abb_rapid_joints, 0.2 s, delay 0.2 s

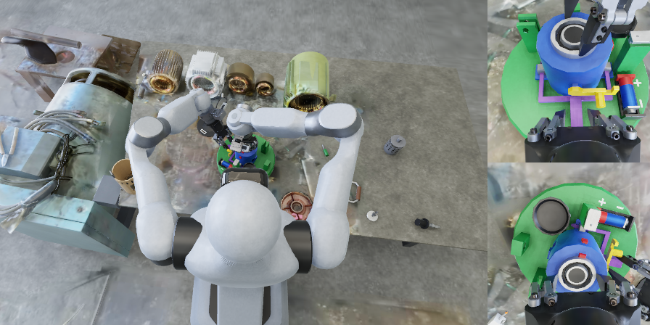R joints 44 77 -88 91 -1 -2 -68, 511 -7 151, 25 -6 -97, 25 97 0, 61. L joints -24 -69 88 -48 -43 -16 68, 551 65 65, -25 -44 -86, -88 48 0, 35. Camera -170 2 1291, 46 0 -89, 2 -100 1
T_ROB_R: MoveAbsJ [44.1,77.0,-88.5,90.7,-0.7,-2.2,-67.7], vmax, fine, tool0;
T_ROB_R: g_MoveTo 61.3;
T_ROB_L: MoveAbsJ [-24.5,-68.5,88.0,-48.4,-42.8,-15.8,67.7], vmax, fine, tool0;
T_ROB_L: g_MoveTo 35.0;

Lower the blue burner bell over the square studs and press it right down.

T_ROB_R: MoveAbsJ [43.7,77.0,-88.6,90.6,-0.6,-2.1,-67.6], vmax, fine, tool0;
T_ROB_R: g_MoveTo 20.7;
T_ROB_L: MoveAbsJ [-27.7,-66.6,87.4,-48.7,-43.9,-15.9,71.2], vmax, fine, tool0;
T_ROB_L: g_MoveTo 35.6;
